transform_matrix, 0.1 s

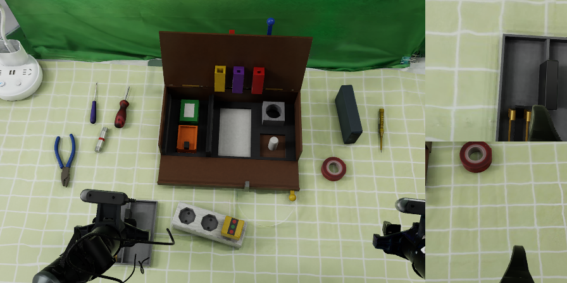R 249 -328 176, 57 1 -82, 1 -100 -1, 47. L 241 219 81, 46 1 -89, 1 -100 0, 33. Camera 11 9 1027, 42 3 -91, 7 -100 0
right matrix: 0.822 0.010 0.569 0.249 0.005 -1.000 0.011 -0.328 0.569 -0.006 -0.822 0.176; gripper: 0.047
left matrix: 0.889 0.015 0.458 0.241 0.012 -1.000 0.009 0.219 0.458 -0.002 -0.889 0.081; gripper: 0.033

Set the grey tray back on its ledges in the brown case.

right matrix: 0.827 0.008 0.562 0.249 0.002 -1.000 0.011 -0.329 0.562 -0.008 -0.827 0.174; gripper: 0.048
left matrix: 0.891 0.018 0.454 0.247 0.014 -1.000 0.012 0.219 0.454 -0.004 -0.891 0.064; gripper: 0.032
